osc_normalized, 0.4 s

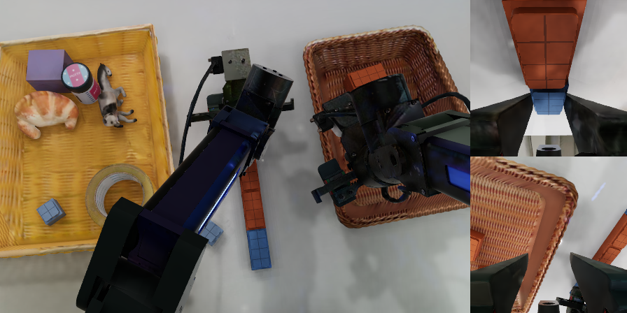R 320 -228 122, 15 3 -99, -22 97 -1, 47. L 509 -100 17, 57 -4 -82, 11 99 2, 31. Camera 210 -22 802, 25 -6 -97, -24 -97 0

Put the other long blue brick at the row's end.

[0.000, 0.000, 0.000, 0.000, 0.000, 0.000, -0.12, -0.001, 0.000, -0.011, 0.000, 0.000, 0.000, 1.00]
